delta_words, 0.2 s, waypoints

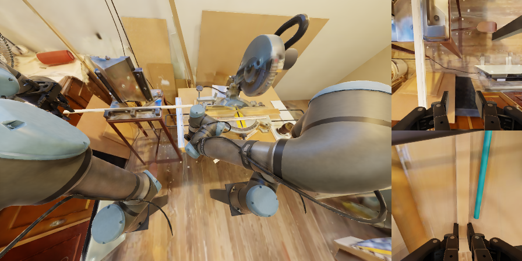R 28 738 294, -1 99 -15, 100 0 -3, 16. L -631 504 342, 6 100 0, 11 -1 -99, 46. Camera 753, 5 88 47, 100 -6 0

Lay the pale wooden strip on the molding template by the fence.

R left 1 up 14 near 18 tipaway 0 close 16 L right 0 open 1
